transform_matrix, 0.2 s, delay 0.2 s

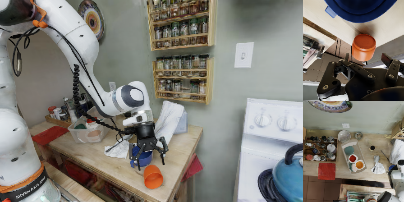R 275 -328 71, -41 -40 -82, 69 -72 0, 88. Camera -77 -593 508, 78 52 -35, 52 -85 -10
matrix: 0.589 0.695 -0.412 0.275 0.570 -0.719 -0.398 -0.328 -0.573 -0.001 -0.820 0.071; gripper: 0.088

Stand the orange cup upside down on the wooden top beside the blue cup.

matrix: 0.586 0.701 -0.406 0.273 0.578 -0.713 -0.397 -0.329 -0.567 -0.002 -0.823 0.051
